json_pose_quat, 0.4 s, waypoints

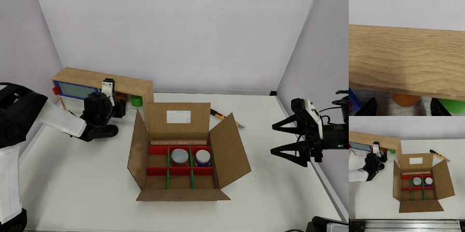R 190 -279 274, 30 85 -42, -94 33 0, 85. L 513 221 130, 97 -14 -22, -14 -99 2, 64. Camera -183 -18 678, 74 0 -67, 2 -100 2
{"right": {"position": [0.190, -0.279, 0.274], "rotation": [0.441, -0.488, 0.687, 0.309], "gripper": 0.085}, "left": {"position": [0.513, 0.221, 0.130], "rotation": [0.050, 0.781, -0.047, 0.621], "gripper": 0.064}}

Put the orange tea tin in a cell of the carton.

{"right": {"gripper": 0.086}, "left": {"position": [0.552, 0.213, 0.122], "rotation": [0.051, 0.791, -0.053, 0.607], "gripper": 0.065}}
